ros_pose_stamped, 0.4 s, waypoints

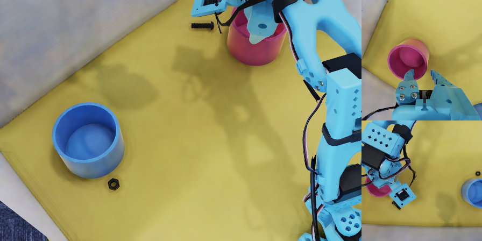R 244 -107 80, 13 -8 -99, -60 79 -14, 28. Camera 31 207 526, 34 -30 -89, -65 -76 0
pose: {position: {x: 0.2443, y: -0.1067, z: 0.0796}, orientation: {x: -0.320, y: 0.945, z: -0.057, w: 0.049}}
gripper: {position: 0.0281}

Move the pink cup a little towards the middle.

pose: {position: {x: 0.2434, y: -0.1076, z: 0.0708}, orientation: {x: -0.320, y: 0.945, z: -0.057, w: 0.049}}
gripper: {position: 0.0271}
